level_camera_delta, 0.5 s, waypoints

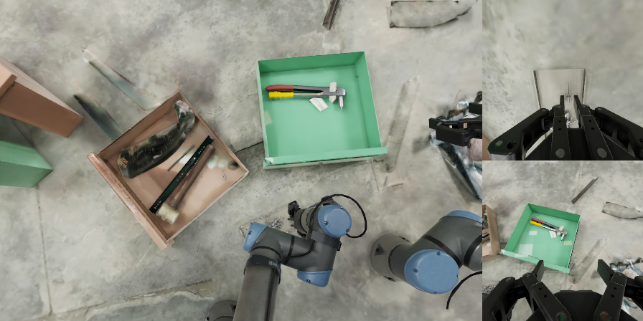R 441 594 181, -18 86 47, 93 -1 36, 87. L 175 1003 -69, -16 98 -7, 41 0 -91, 18. Camera 1027, 0 99 14, 100 0 0

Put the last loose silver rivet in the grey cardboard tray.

L500470500500500500499
